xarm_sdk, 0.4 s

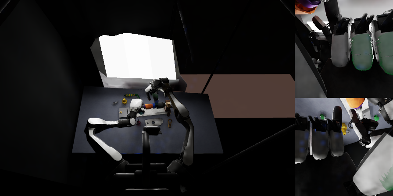R 518 -35 165, -67 16 -72, -70 -46 55, 92, tips 25 134 70, 27 15 79, 19 75 5, 35 73 -7, 50 72 -24. L 495 49 91, 30 -78 -55, 94 14 31, 42, tips 38 -112 67, 38 -45 70, 19 -76 8, 34 -74 -5, 46 -74 -24. Camera -182 24 1294, 54 -1 -84, 0 -100 1
right.set_servo_cartesian([517.7, -35.4, 165.5, 142.9, 24.7, -74.6])
right.set_gripper_position(823)
right.move_thumb(24.5, 133.6, 70.4)
right.move_index(27.4, 14.5, 78.5)
right.move_middle(19.2, 75.3, 4.9)
right.move_ring(35.2, 73.0, -7.3)
right.move_little(49.7, 72.1, -24.1)
left.set_servo_cartesian([494.6, 48.7, 90.6, 150.6, 50.8, 75.0])
left.set_gripper_position(375)
left.move_thumb(37.8, -112.2, 66.8)
left.move_index(38.4, -44.7, 70.1)
left.move_middle(19.1, -75.9, 8.0)
left.move_ring(34.1, -73.5, -5.4)
left.move_little(45.9, -73.7, -24.0)

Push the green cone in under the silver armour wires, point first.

right.set_servo_cartesian([517.9, -35.6, 165.4, 142.9, 24.7, -74.6])
right.set_gripper_position(847)
right.move_thumb(24.6, 133.0, 70.5)
right.move_index(27.5, 14.6, 78.5)
right.move_ring(35.3, 73.0, -7.2)
left.set_servo_cartesian([472.7, 112.5, 114.3, 159.1, 48.2, 86.3])
left.set_gripper_position(432)
left.move_index(38.4, -45.2, 70.0)
left.move_little(45.8, -73.7, -24.1)
